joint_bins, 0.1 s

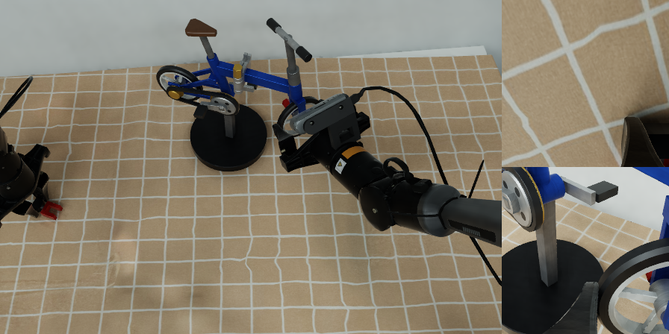R joints 25 104 -47 9 -29 -12, 441 -109 129, 86 32 -40, 38 -92 8, 79. L joints 9 121 -85 -1 57 -55, 406 344 13, 1 0 -100, 88 -48 1, 25. Camera 12 26 776, 48 -6 -88, -13 -99 0

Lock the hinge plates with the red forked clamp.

128 128 128 128 128 128 99 128 128 126 128 130 128 0
